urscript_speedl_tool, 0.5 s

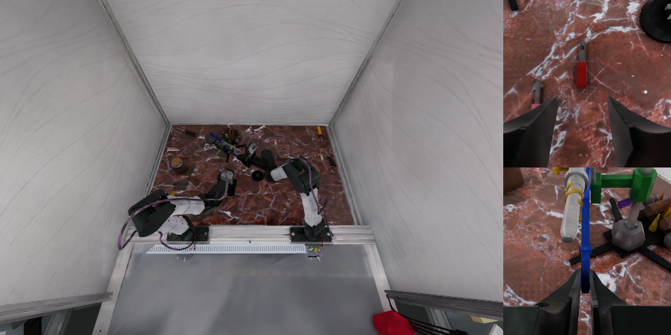R -59 868 588, -87 6 50, 49 -3 87, 8. L -100 904 437, 33 42 85, 93 0 -36, 45. Camera 964, 1 86 51, 100 -1 0

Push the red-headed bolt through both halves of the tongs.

speedl(in_tool([0.000, 0.000, 0.000, 0.00, 0.00, 0.00]), a=5) # right
rq_move(255) # right
speedl(in_tool([-0.002, 0.001, 0.001, 0.00, 0.00, 0.00]), a=5) # left
rq_move(125) # left
